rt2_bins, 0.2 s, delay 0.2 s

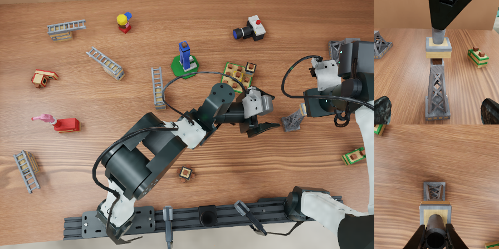R 254 -285 182, 28 2 -96, 10 -100 1, 18. L 255 -193 137, 2 -98 -19, -100 -2 -2, 67. Camera -4 50 883, 31 -1 -95, -7 -100 -1

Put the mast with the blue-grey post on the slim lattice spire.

0 129 128 125 128 131 128 248 128 128 128 128 128 128 73
